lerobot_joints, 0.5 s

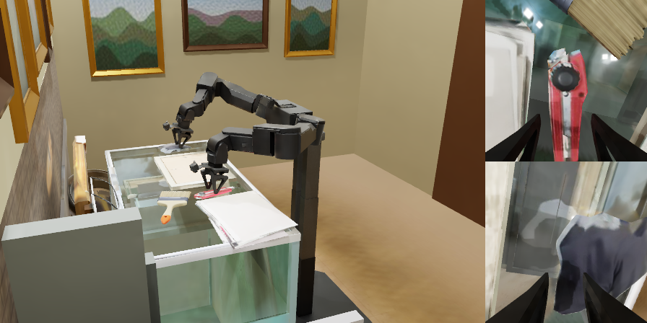R joints -111 48 115 -112 -99 -47 69, 562 -256 42, 25 -11 -96, 24 -95 17, 36. L joints 102 -50 -103 109 112 70 -64, 560 284 26, 16 5 -99, 24 -97 0, 55. Torso joints 13. Base. Camera 1011 1805 714, -33 -88 -34, -94 35 0
{"right_j1.pos": -111.2, "right_j2.pos": 48.0, "right_j3.pos": 114.7, "right_j4.pos": -112.4, "right_j5.pos": -99.5, "right_j6.pos": -46.7, "right_j7.pos": 68.7, "right_grip.pos": 36, "left_j1.pos": 102.3, "left_j2.pos": -50.4, "left_j3.pos": -102.9, "left_j4.pos": 108.6, "left_j5.pos": 111.5, "left_j6.pos": 70.3, "left_j7.pos": -64.3, "left_grip.pos": 55, "t1.pos": 12.7, "forward.pos": 0.0, "left.pos": 0.0, "turn_left.pos": 0.0}

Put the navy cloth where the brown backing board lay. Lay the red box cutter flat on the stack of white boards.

{"right_j1.pos": -108.3, "right_j2.pos": 48.0, "right_j3.pos": 115.1, "right_j4.pos": -112.2, "right_j5.pos": -97.3, "right_j6.pos": -47.0, "right_j7.pos": 67.7, "right_grip.pos": 36, "left_j1.pos": 99.8, "left_j2.pos": -50.6, "left_j3.pos": -102.0, "left_j4.pos": 108.7, "left_j5.pos": 111.6, "left_j6.pos": 70.2, "left_j7.pos": -62.4, "left_grip.pos": 56, "t1.pos": 12.7, "forward.pos": 0.0, "left.pos": 0.0, "turn_left.pos": 0.0}
